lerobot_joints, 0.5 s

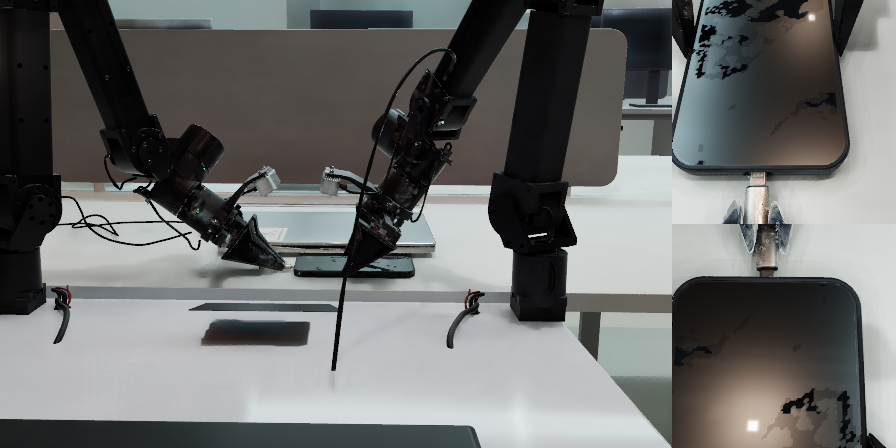R joints 35 80 31 -18 -28 -50, 169 -87 14, -2 58 -82, 100 1 -1, 81. L joints -43 93 23 23 34 33, 168 16 12, 1 -81 -59, -100 -2 2, 9. Camera -886 -97 292, 98 3 -21, 3 -100 0
{"right_j1.pos": 34.5, "right_j2.pos": 80.2, "right_j3.pos": 31.4, "right_j4.pos": -17.7, "right_j5.pos": -28.4, "right_j6.pos": -50.0, "right_grip.pos": 92, "left_j1.pos": -42.7, "left_j2.pos": 92.6, "left_j3.pos": 23.2, "left_j4.pos": 23.5, "left_j5.pos": 34.4, "left_j6.pos": 32.9, "left_grip.pos": 11}

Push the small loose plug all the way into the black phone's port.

{"right_j1.pos": 34.2, "right_j2.pos": 80.4, "right_j3.pos": 30.8, "right_j4.pos": -17.7, "right_j5.pos": -26.8, "right_j6.pos": -50.1, "right_grip.pos": 75, "left_j1.pos": -44.6, "left_j2.pos": 94.3, "left_j3.pos": 24.9, "left_j4.pos": 24.6, "left_j5.pos": 33.4, "left_j6.pos": 31.1, "left_grip.pos": 0}
